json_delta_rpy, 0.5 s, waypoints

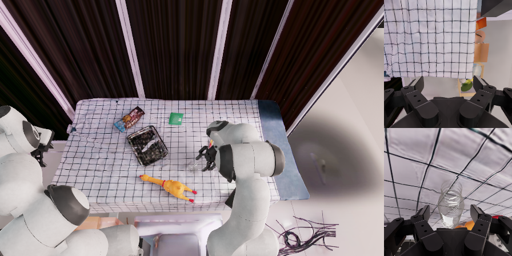R 450 -131 28, -27 62 -74, -91 -41 0, 70. L 367 587 294, -1 1 -100, -100 0 1, 85. Camera -90 -43 1237, 55 -3 -84, -1 -100 3

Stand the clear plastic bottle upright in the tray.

{"right": {"position": {"x": -1.0, "y": 1.0, "z": 1.3}, "rotation": {"roll": -0.1, "pitch": 0.0, "yaw": 0.0}, "grip": 0.82}, "left": {"position": {"x": 0.4, "y": -0.3, "z": 0.4}, "rotation": {"roll": -0.1, "pitch": -0.4, "yaw": 0.2}}}
